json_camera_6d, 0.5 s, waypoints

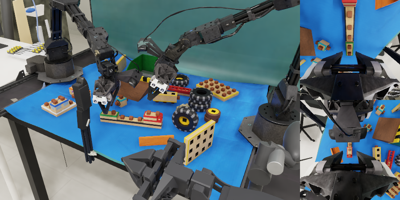R 5 -25 855, -49 70 52, 19 -50 84, 48. L -147 26 920, -1 85 53, -20 52 -83, 47. Camera 546, 0 -86 -51
{"right": {"position": [0.005, -0.025, 0.855], "rotation": [-0.853, -0.510, -0.113, 0.188, -0.503, 0.844], "gripper": 0.048}, "left": {"position": [-0.147, 0.026, 0.920], "rotation": [0.980, 0.116, -0.160, -0.197, 0.516, -0.834], "gripper": 0.047}}

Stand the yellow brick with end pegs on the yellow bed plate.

{"right": {"position": [0.006, -0.024, 0.855], "rotation": [-0.850, -0.513, -0.122, 0.184, -0.505, 0.843], "gripper": 0.047}, "left": {"position": [-0.146, 0.020, 0.915], "rotation": [0.981, 0.103, -0.163, -0.193, 0.500, -0.844], "gripper": 0.048}}
